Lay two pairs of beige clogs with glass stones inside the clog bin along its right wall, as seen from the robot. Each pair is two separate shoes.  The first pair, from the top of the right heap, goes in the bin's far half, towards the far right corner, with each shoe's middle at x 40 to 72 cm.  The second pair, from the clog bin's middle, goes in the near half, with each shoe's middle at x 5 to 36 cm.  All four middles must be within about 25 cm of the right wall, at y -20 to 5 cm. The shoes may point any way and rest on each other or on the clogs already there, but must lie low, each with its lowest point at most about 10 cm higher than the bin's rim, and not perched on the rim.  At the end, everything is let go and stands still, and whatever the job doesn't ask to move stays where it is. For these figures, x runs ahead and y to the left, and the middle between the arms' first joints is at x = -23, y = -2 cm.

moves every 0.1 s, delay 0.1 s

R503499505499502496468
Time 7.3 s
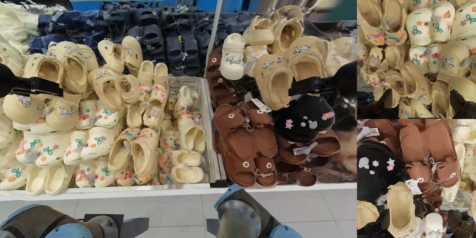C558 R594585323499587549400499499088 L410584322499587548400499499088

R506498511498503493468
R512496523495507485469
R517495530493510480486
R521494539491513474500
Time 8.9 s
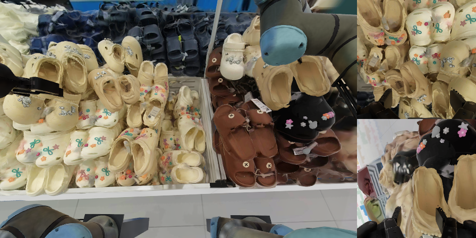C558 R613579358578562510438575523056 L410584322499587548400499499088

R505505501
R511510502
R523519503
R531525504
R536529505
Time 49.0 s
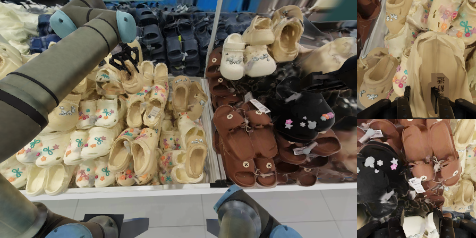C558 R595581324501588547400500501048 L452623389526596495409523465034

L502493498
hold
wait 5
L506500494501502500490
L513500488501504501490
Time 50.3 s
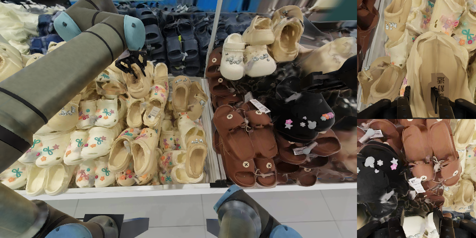C558 R595581324501588547400500501048 L465620376522598498405521477034

L552502449506514506490
L552504450506513505490
L551511451505513505490
L550518452505512504490
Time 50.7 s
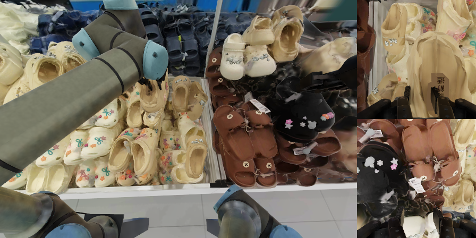C558 R595581324501588547400500501048 L484622357515599502401515496034

L547529455504511503490
L545536456504510502490
L542545461503509502490
L539549463503509501490
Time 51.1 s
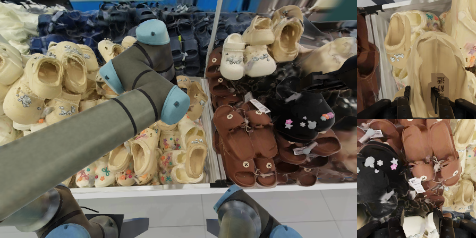C558 R595581324501588547400500501048 L499632343512599505401512508034

L530559473501507501490
L522566479501506501490
L511572490500504502490
L506574495500503501490
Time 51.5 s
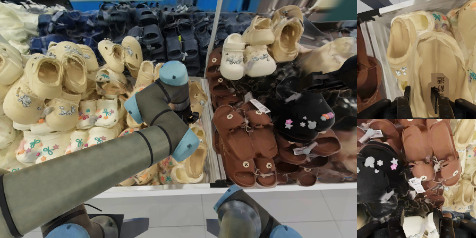C558 R595581324501588547400500501048 L511656332512599507402511518034

L502575500
L503574500
L502562500
L502551500500501501490
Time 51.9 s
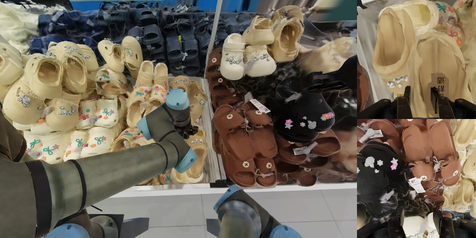C558 R595581324501588547400500501048 L512682333512599506402510519034

L501534499
L501526499
L500518499
L500518499
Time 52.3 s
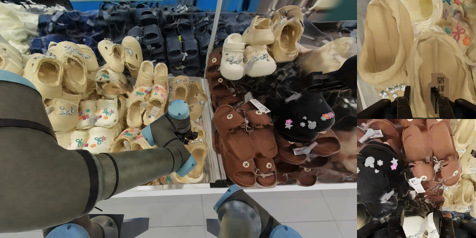C558 R595581324501588547400500501048 L513691333512599507403510520034

L499512499
L499507499
L498502499
L498502499
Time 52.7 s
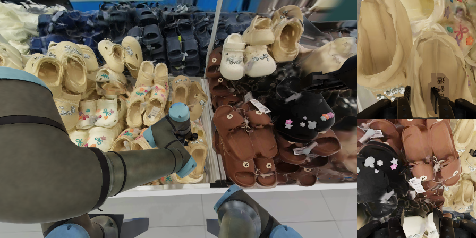C558 R595581324501588547400500501048 L513695333511599507403510520034

L499502499
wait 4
L499500500500500500521
L499500500500500500521
L499500500500500500521
L500500500500500500516
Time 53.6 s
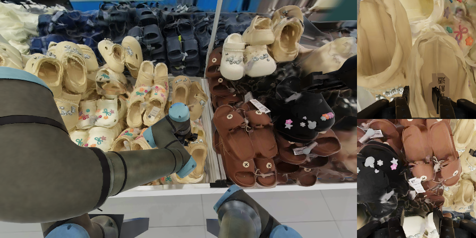C558 R595581324501588547400500501048 L513695333511599507402510520045

L500500500
L500500500
hold
L499491499
L498483499
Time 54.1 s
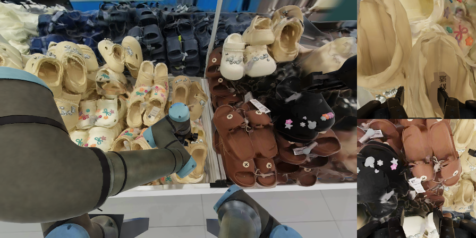C558 R595581324501588547400500501048 L513695333511599507402510520055

L496464498
L496452497
L496437496501499500500
L496433494
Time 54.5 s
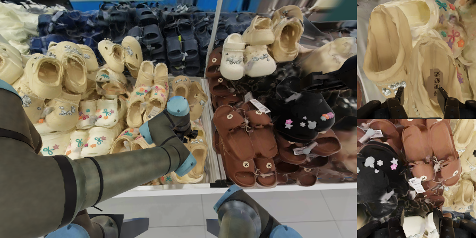C558 R595581324501588547400500501048 L511679332511599506402509520055

L497429493503498501500
L498429492503498502500
L500435492504497502500
L500440492503497501500
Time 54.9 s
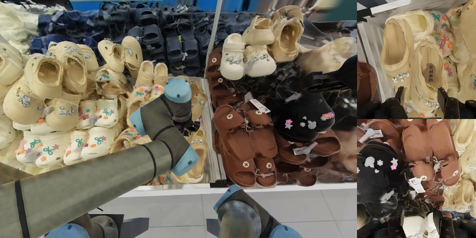C558 R595581324501588547400500501048 L510657329509599510402507518055

L500456494503498501500
L500467496
L500485498
L501493500
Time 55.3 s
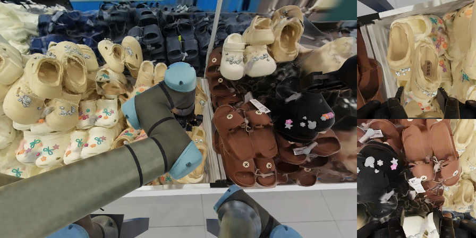C558 R595581324501588547400500501048 L510641327507599513401505516055

hold
hold
hold
hold
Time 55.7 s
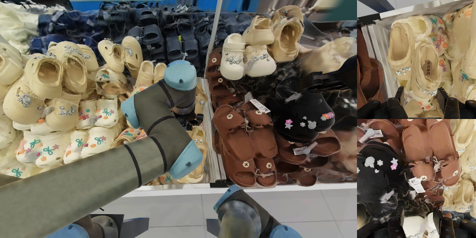C558 R595581324501588547400500501048 L510641327507599513401505516055

hold
hold
hold
hold
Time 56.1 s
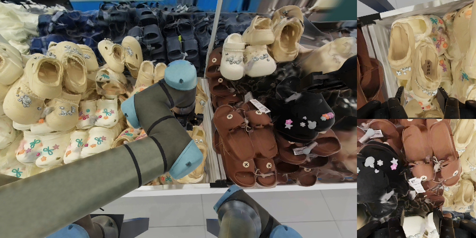C558 R595581324501588547400500501048 L510641327507599513401505516055

hold
hold
hold
hold
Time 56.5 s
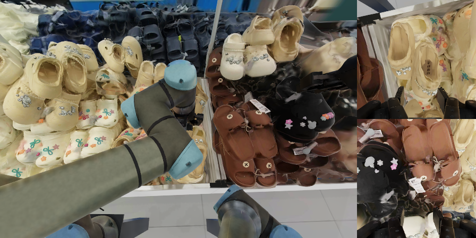C558 R595581324501588547400500501048 L510641327507599513401505516055

done
